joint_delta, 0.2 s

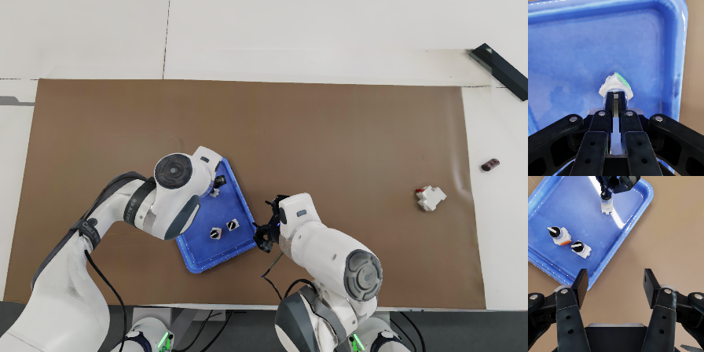R joints 27 -9 13 -132 21 150 -35, 445 -2 211, 25 40 -88, 86 -51 1, 62. L joints -29 9 1 -118 1 128 -44, 526 169 78, 0 1 -100, 31 -95 0, 7. Camera 448 7 870, 15 -2 -99, 1 -100 2

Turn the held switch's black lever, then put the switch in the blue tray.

R500500500500500500500501 L500500500500500500500538
